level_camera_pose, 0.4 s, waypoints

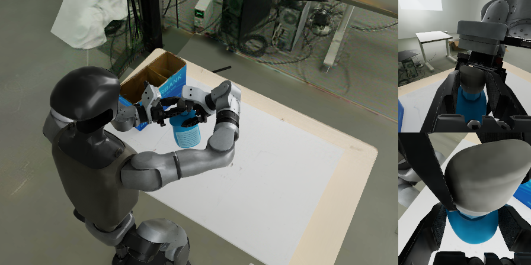R -42 878 664, -72 69 5, 4 -3 100, 56. L -47 811 662, 93 7 37, 37 -2 -93, 31. Camera 1083, 0 82 57, 100 0 0
R489720416428569505504497600056 L488703415593507537537498407031

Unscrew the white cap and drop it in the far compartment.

R490720416428569505505497600019 L478704430593512536536498407000
